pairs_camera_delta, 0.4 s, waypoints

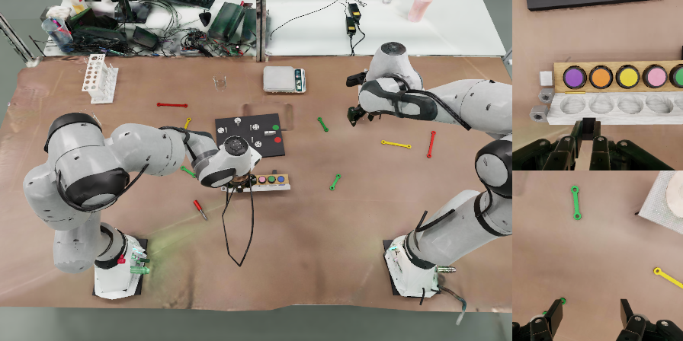R 392 -184 1289, 0 45 89, 94 -31 15, 67. L -63 67 1324, 0 40 92, 100 -4 1, 16. Camera 1286, 0 -45 -89

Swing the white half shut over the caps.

R: position x=+0 y=+0 z=+0 grip=-1 | L: position x=+4 y=-29 z=-1 rotation rx=-21.6 ry=+0.5 rz=-0.4 grip=-16
